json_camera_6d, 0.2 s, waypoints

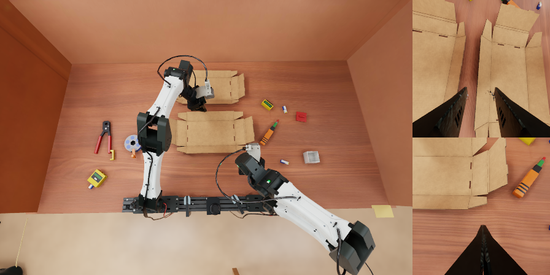R 181 96 816, -1 -28 96, 100 -2 1, 0. L -10 -151 878, 57 34 75, 7 89 -45, 46. Camera 878, 0 -30 -95
{"right": {"position": [0.181, 0.096, 0.816], "rotation": [-0.021, -0.959, -0.284, 1.000, -0.024, 0.008], "gripper": 0.000}, "left": {"position": [-0.010, -0.151, 0.878], "rotation": [0.817, -0.308, -0.487, 0.066, 0.889, -0.453], "gripper": 0.046}}

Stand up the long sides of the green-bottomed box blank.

{"right": {"position": [0.180, 0.093, 0.813], "rotation": [-0.011, -0.954, -0.299, 1.000, -0.016, 0.016], "gripper": 0.000}, "left": {"position": [0.000, -0.158, 0.885], "rotation": [0.817, -0.278, -0.505, 0.022, 0.891, -0.454], "gripper": 0.045}}
